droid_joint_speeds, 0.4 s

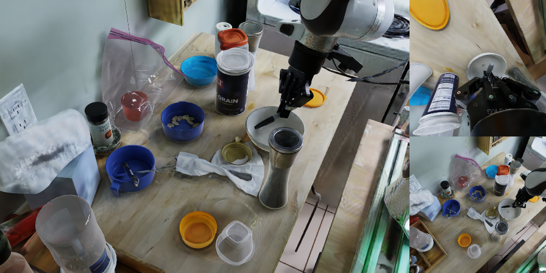R joints 25 -17 -46 -167 21 154 -81, 335 -57 86, 12 33 -94, -67 73 17, 11. Camera 163 650 713, 34 -62 -71, -87 -49 1

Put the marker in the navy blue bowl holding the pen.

[0.21, 0.18, 0.33, 0.18, 0.17, 0.06, 0.53, 1.00]
